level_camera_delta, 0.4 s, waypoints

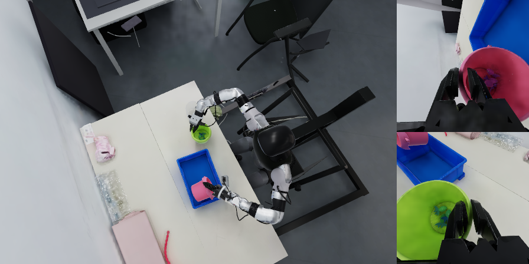R -34 1294 411, -34 62 -71, -92 -4 40, 16. L 36 1240 104, -82 30 49, 28 95 -10, 16. Camera 1427, 0 95 30, 100 0 0

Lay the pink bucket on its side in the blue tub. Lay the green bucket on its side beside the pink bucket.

R500500500500500500484 L500558512490508508484
